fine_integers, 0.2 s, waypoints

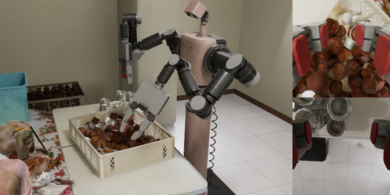R 332 -416 217, -2 1 -100, 1 -100 -1, 106. L 538 283 170, 56 0 -83, 56 -74 38, 52. Camera 955 1675 886, -32 -88 -34, -94 34 0
33211,-41603,21716,-31310,-186,347,10600,53774,28345,16989,26283,10225,8036,5232

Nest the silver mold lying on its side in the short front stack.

33217,-41594,21721,-31321,-190,353,10600,54864,27577,16667,25946,10545,8293,5131
